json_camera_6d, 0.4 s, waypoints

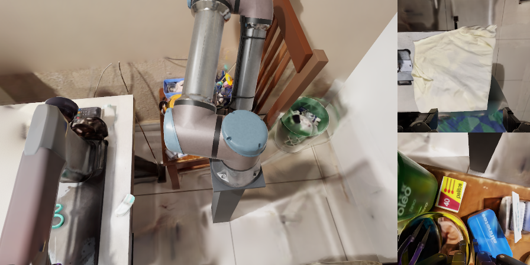R 49 -20 1176, 7 46 88, -92 37 -12, 11. L -197 474 139, -45 49 75, 8 86 -51, 87. Camera 765, -1 -49 -87
{"right": {"position": [0.049, -0.020, 1.176], "rotation": [0.383, 0.805, -0.454, -0.921, 0.371, -0.119], "gripper": 0.011}, "left": {"position": [-0.197, 0.474, 0.139], "rotation": [0.890, 0.169, 0.424, 0.080, 0.857, -0.510], "gripper": 0.087}}

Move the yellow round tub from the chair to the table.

{"right": {"position": [0.050, -0.016, 1.184], "rotation": [0.385, 0.805, -0.451, -0.920, 0.373, -0.120], "gripper": 0.010}, "left": {"position": [-0.197, 0.474, 0.139], "rotation": [0.890, 0.169, 0.424, 0.080, 0.857, -0.510], "gripper": 0.087}}
